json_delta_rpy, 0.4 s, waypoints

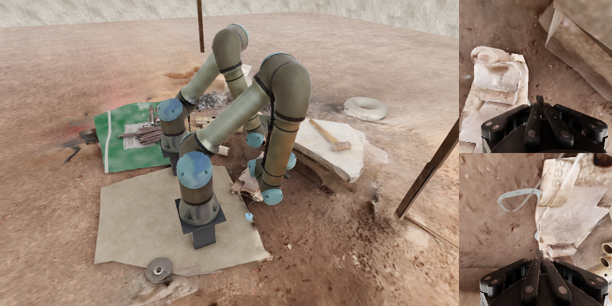R 458 -39 -118, 25 55 -79, -70 67 25, 0. L 506 3 -116, 7 -5 -100, 81 -58 8, 0. Camera -105 -828 732, 29 74 -60, 93 -36 0

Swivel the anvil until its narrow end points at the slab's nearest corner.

{"right": {"position": {"x": -55.2, "y": -72.0, "z": -22.7}, "rotation": {"roll": -16.5, "pitch": 4.8, "yaw": -4.4}}, "left": {"position": {"x": -48.7, "y": -63.9, "z": -26.7}, "rotation": {"roll": -9.1, "pitch": 7.7, "yaw": -3.3}}}
